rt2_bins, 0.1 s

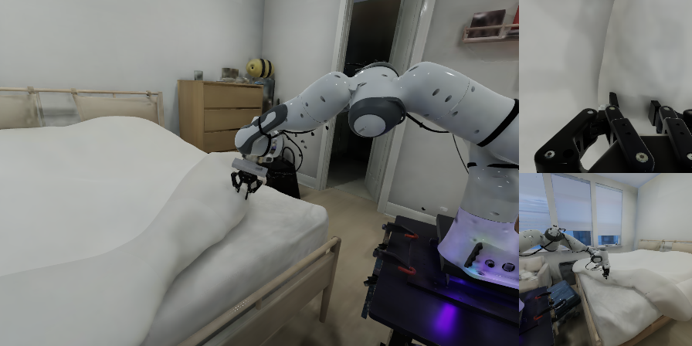R 772 -4 120, 20 9 -98, 90 38 22, 36. Camera 200 809 561, 49 -81 -32, -85 -53 6

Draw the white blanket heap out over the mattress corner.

0 127 127 128 129 125 128 152
